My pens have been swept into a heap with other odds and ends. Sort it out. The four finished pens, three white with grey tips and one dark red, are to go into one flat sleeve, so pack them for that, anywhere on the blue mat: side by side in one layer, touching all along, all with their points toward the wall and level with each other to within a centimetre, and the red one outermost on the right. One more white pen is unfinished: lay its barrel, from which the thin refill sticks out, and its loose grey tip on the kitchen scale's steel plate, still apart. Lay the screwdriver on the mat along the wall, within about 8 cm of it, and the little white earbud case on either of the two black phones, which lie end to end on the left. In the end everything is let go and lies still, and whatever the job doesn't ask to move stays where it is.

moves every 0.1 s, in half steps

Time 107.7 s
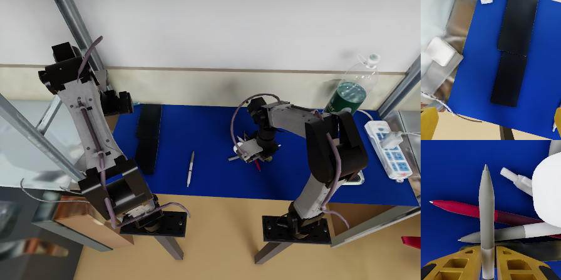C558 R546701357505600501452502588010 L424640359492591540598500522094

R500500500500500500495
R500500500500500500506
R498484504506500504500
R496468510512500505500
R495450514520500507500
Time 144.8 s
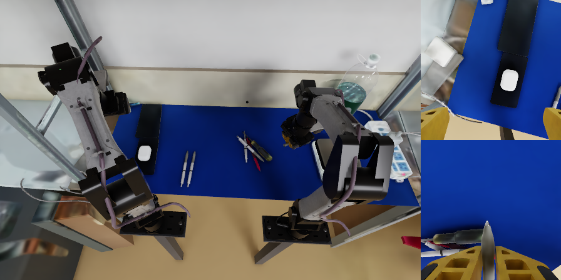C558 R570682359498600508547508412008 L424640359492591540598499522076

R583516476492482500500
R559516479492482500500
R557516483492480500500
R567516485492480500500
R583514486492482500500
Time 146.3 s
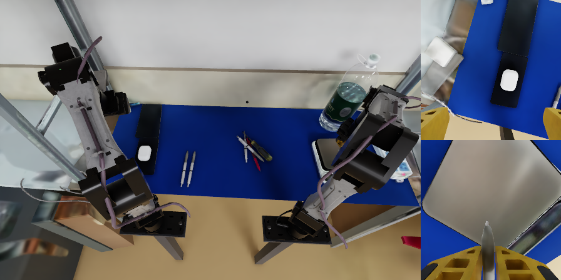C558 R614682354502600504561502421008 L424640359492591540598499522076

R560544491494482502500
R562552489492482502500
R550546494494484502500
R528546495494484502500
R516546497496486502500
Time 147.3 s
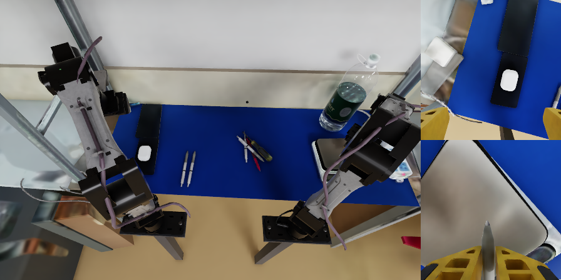C558 R624690355504600505570501429008 L424640359492591540598499522076

R493554480490496508500
R493554480490496508500
R493552480490496508500
R493544480490496508500
R491540480492496508500
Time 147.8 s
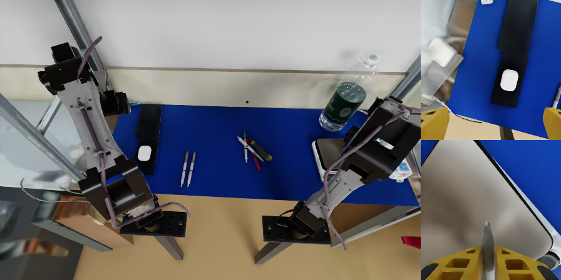C558 R624693355504600505571500430008 L424640359492591540598499522076

R493536480492498508500
R491536480492498508500
R493534482492498508500
R493534482492498508500
R493528484492498506500
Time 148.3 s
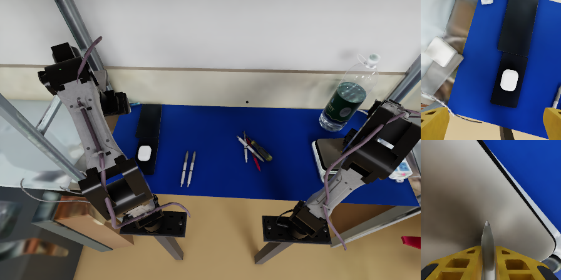C558 R624696354502600502572500430008 L424640359492591540598499522076

R496516490
R498506498
hold
hold
R500502500500500500514
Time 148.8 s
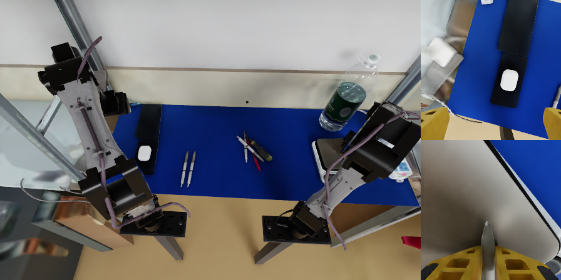C558 R623698353501600501572500431011 L424640359492591540598499522076

R500502500500500500510
hold
hold
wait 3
R500484502506500496500
R504466506510500492500
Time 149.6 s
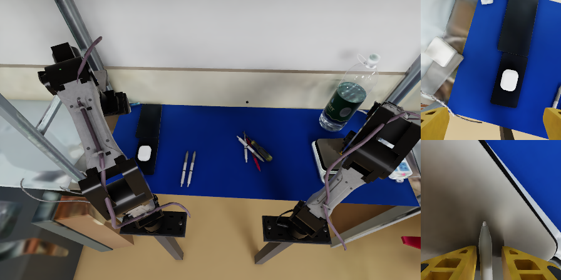C558 R624698353502600501572499431018 L424640359492591540598499522076

R506444508515500487500
R509422512521500483500
R483416517517486485500
R453422518512472491500
R451444514508470496500
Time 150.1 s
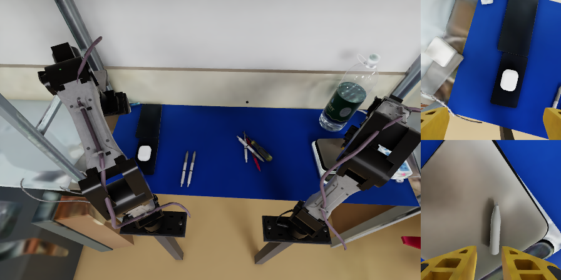C558 R621689354506600507577500436018 L424640359492591540598499522076

R439456517506466498500
R429462515504466498500
R423466515504466500500
R421468516506466500500
R419470514504466500500
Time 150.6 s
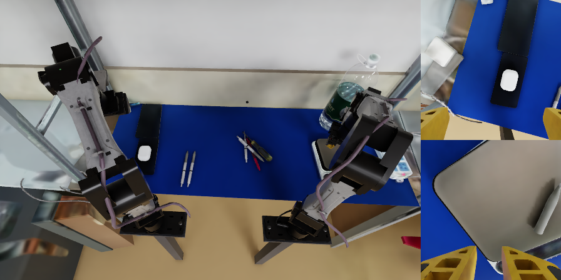C558 R607686357504600506589500455018 L424640359492591540598499522076

R415472514504466500500
R413472514504466500500
R412474512504466500500
R412474512504466500500
R412474512504466500500
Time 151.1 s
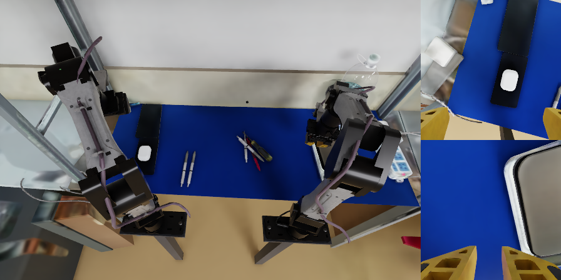C558 R588685360501600505598500478018 L424640359492591540598499522076

R412476512504468500500
R416476512504468500500
R416474510502470500500
R416474512502470500500
R417472518504472500500
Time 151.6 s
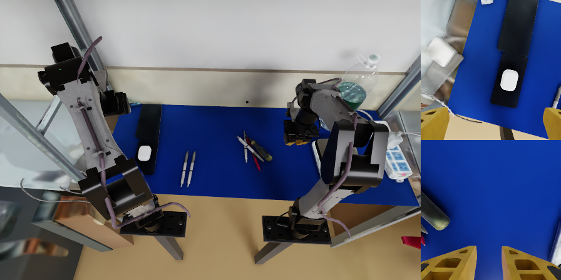C558 R570685361500600502600500504018 L424640359492591540598499522076

R417472526506472500500
R417474528504472500500
R417476526502472500500
R417478526502472500500
R415478526504472500500
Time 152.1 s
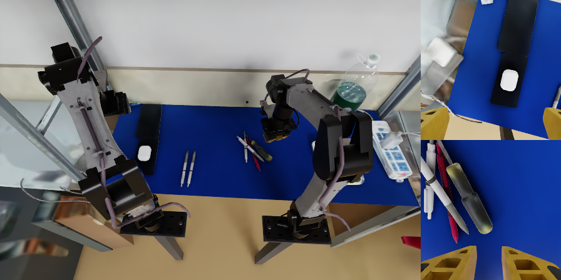C558 R552684364500600499596500527018 L424640359492591540598499522076

R419480524504472500500
R429494521504470500500
R441506519504470502500
R453510516502472502500
R465502518506478502500
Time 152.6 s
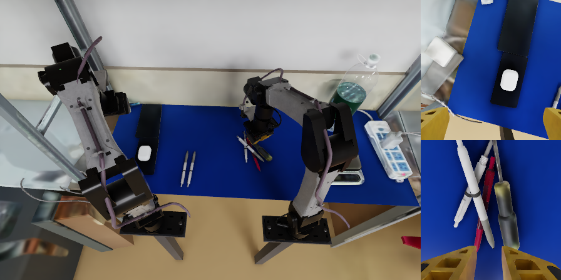C558 R540688365501600496589501545018 L424640359492591540598499522076

R477502517506478502500
R485502517508476504500
R491508512506476502500
R494510504504476500500
R496508498500482500500
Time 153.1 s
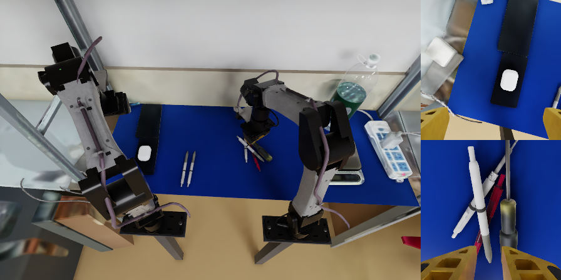C558 R538691368500600499583500555018 L424640359492591540598499522076

R496508498500486500500
R496508500502488500500
R496512498502488500500
R496510498500488500500
R496504498500490500500
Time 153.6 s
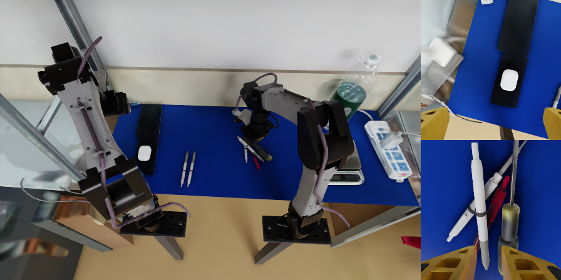C558 R538694367500600499580501560018 L424640359492591540598499522076

R496500500500492500500
R496496500
R494496500
R494494502
R496494502
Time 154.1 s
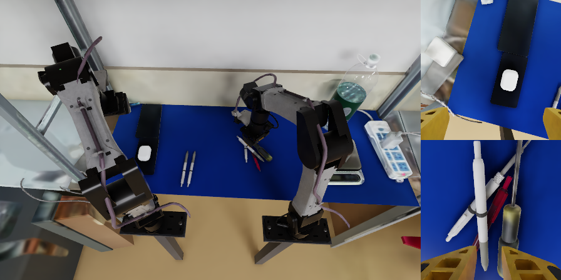C558 R538694367500600498578501562018 L424640359492591540598499522076

R496494502
R496494502
R496494502
R498494502
R498494504
R498494504
R498494504
R496510498504500500508
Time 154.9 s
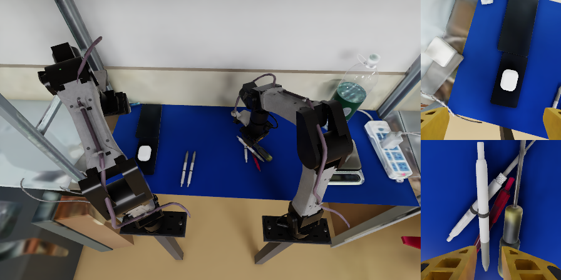C558 R538694367500600499578501563020 L424640359492591540598499522076

R496522492504500500508
R497530486500500500505
R505532478496502498494
R505530484498504498495
R505530486
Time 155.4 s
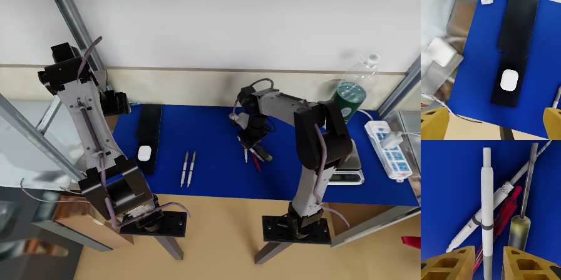C558 R536698367499600501577500564021 L424640359492591540598499522076

R505526486
R507526486
R507530486496504498500
R507534486494504498500
R507528486494504496500
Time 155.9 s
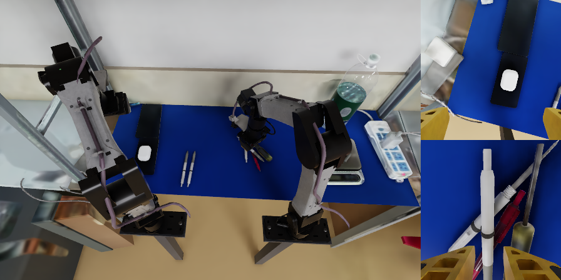C558 R536701367499600502577500564021 L424640359492591540598499522076

R507524486494504496500
R507518486496504498500
R507516486496504498500
R507516486496504496500
R507514488496504498500
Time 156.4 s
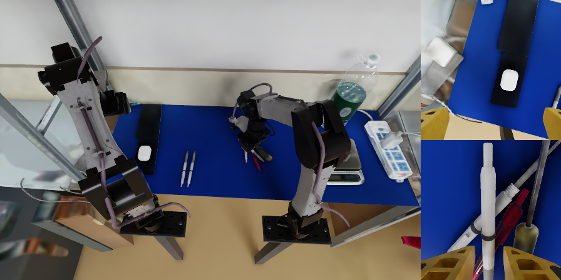C558 R537702366499600501577500564021 L424640359492591540598499522076

R506512490
R504508494
R504504496
R502502500
hold
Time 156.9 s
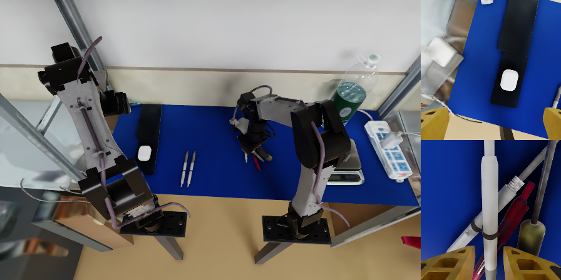C558 R537703365500600500578500563021 L424640359492591540598499522076

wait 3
R500500500500500500495
R500500500500500500495
R500500500500500500492
R500500500500500500493
R500500500500500500494
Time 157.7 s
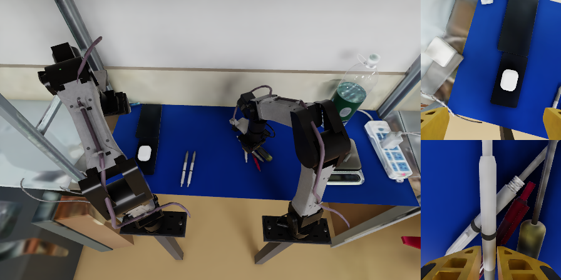C558 R537703365500600500578500563011 L424640359492591540598499522076

R500500500500500500495
R500500500500500500495
R500500500500500500495
R500500500500500500506
R498482506506500502500
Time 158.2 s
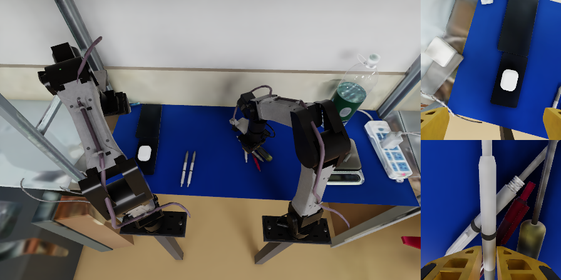C558 R537703365500600500578500563010 L424640359492591540598499522076

R497466512512500503500
R493444516518500507500
R491424520527500511500
R493432518525500511500
R495452512516500507500
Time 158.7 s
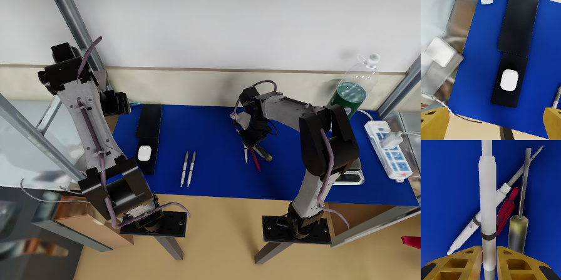C558 R536696367496600508578498563010 L424640359492591540598499522076

R498476504508500504500
R500482502
R500482502
R498482502
R498484502
R500486502
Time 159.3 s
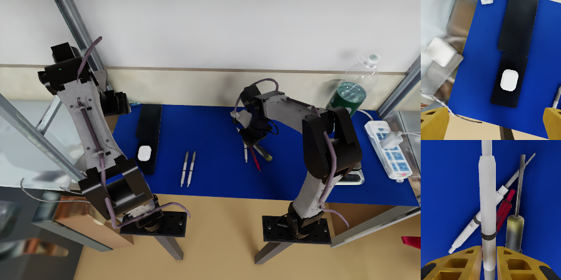C558 R536694368495599511578497563010 L424640359492591540598499522076

R500494500
hold
hold
hold
R486482495498490498500
R474466491498480498500
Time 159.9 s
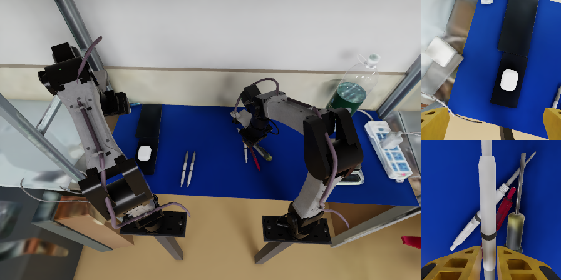C558 R536693366496600509577497564010 L424640359492591540598499522076

R452452496500466500500
R436444507506454504500
R432454505506446504500
R432468499502444504500
R434482495500442502500
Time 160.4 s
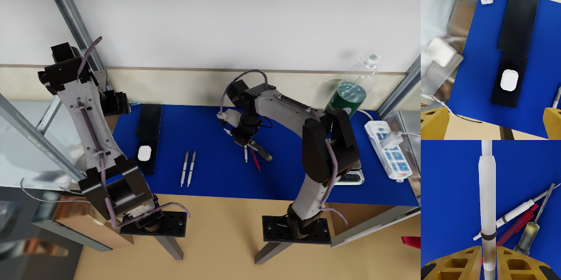C558 R526685364494599509557496582010 L424640359492591540598499522076

R434494495498442502500
R434506495496442500500
R436510493494442498500
R434510491494442498500
R434510491496440498500
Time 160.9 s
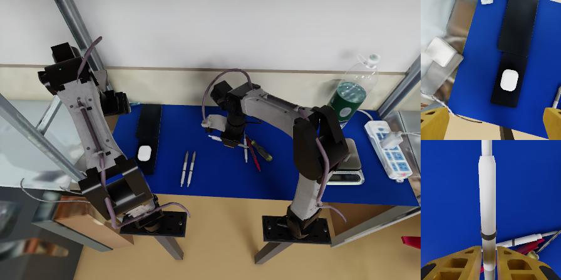C558 R515684362493600506525496597010 L424640359492591540598499522076

R434510491496440500500
R436512491494440498500
R436512491494442498500
R433512489496442498500
R433512487496442498500
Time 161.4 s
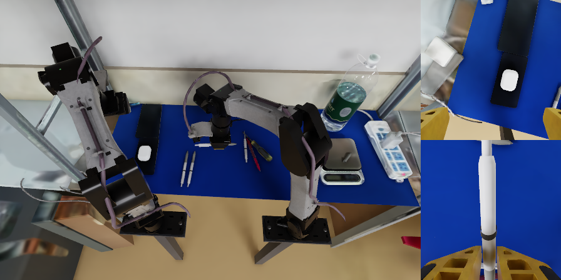C558 R504685359494600503490497599010 L424640359492591540598499522076

R433512487496440498500
R435514489496440498500
R435516489496440498500
R435516487496440498500
R435516487496440498500
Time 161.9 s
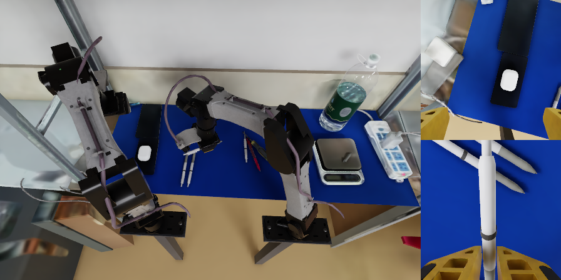C558 R493685356495600501457497590010 L424640359492591540598499522076

R437516487496440496500
R437518487496440496500
R435520487498440496500
R437520487498440496500
R439522487498442496500
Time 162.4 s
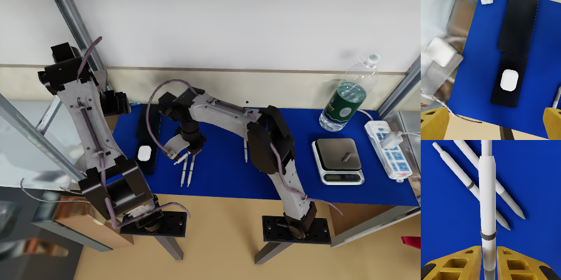C558 R481685353497600499428499570010 L424640359492591540598499522076

R441524489500442496500
R443532488500440496500
R445538488500440496500
R456556490500444494500
R466568494500452494500
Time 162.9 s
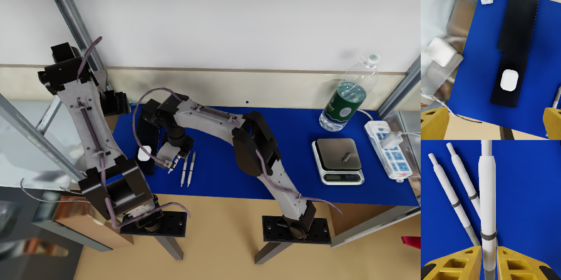C558 R472689351498600499409499542010 L424640359492591540598499522076

R476570495500460494500
R482558497498470496500
R494556494498470492500
R500560492496470492500
R502564490496470490500
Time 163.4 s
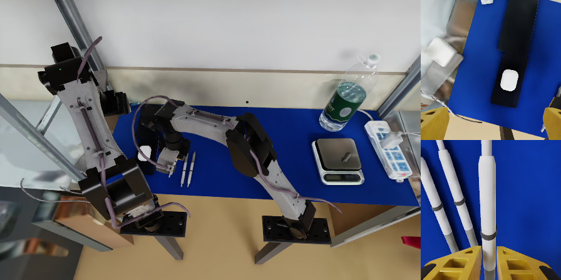C558 R469695351497600501403497526010 L424640359492591540598499522076

R504562490496472490500
R502552492496478492500
R504550492496482492500
R502550492496484492500
R504554492496484492500
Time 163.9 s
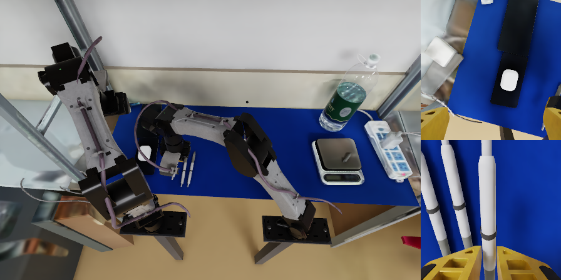C558 R469698351497600501401497517010 L424640359492591540598499522076

R504554492496484492500
R506550490494486490500
R504542490494490490500
R504540492496492492500
R500536492496494494500
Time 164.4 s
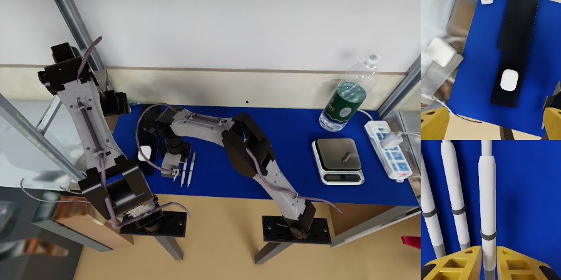C558 R469700351498600500401498513010 L424640359492591540598499522076

R502534492496494492500
R502532492496494492500
R500528494496496494500
R498514498
R496500500
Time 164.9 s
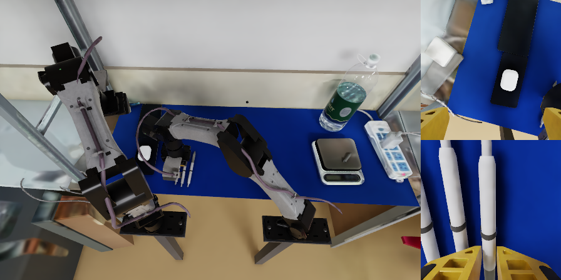C558 R470705350502600498401502510010 L424640359492591540598499522076

R496496502
R496496502
R494496502
R496496502
R496498500
hold
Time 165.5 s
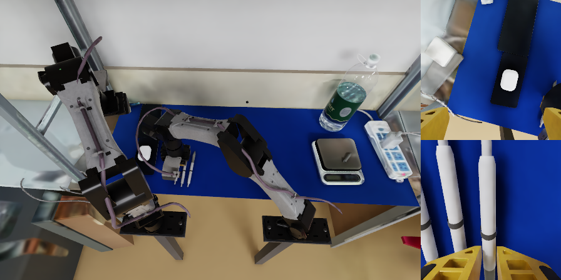C558 R469705350501600499401501510010 L424640359492591540598499522076

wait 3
R500500492
R499500488
R501500486
R504500490
R506500494
R508500496
